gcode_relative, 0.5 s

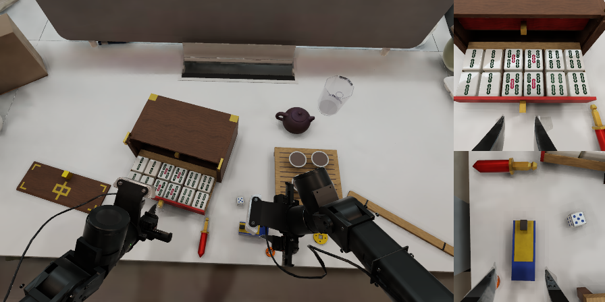R 295 -90 70, 4 52 -85, 100 -8 0, 43. L 315 178 114, 69 -18 -70, -26 -97 0, 25. Camera 154 -3 750, 44 2 -90, 5 -100 0

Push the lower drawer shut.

T1 G91 G1 X0.0 Y0.0 Z0.0 A0.0 B0.0 C0.0 S43.2
T2 G91 G1 X0.0 Y0.7 Z-34.5 A-1.6 B-6.2 C0.7 S23.9
